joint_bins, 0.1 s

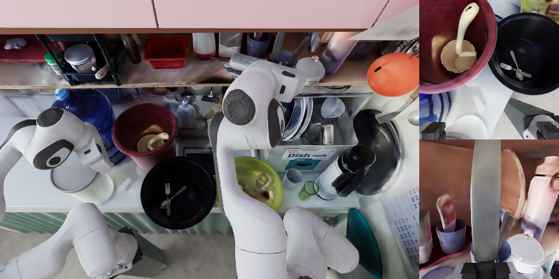R joints -92 -63 42 -116 8 129 74, 394 -188 750, 83 -42 -36, -44 -90 4, 15. L joints 0 -79 40 -153 36 92 65, 288 377 406, 10 -18 -98, -86 -50 0, 78. Camera -135 -12 1233, 51 0 -86, 0 -100 0

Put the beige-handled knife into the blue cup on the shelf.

124 131 129 128 129 133 127 35 128 128 128 128 128 128 128 255
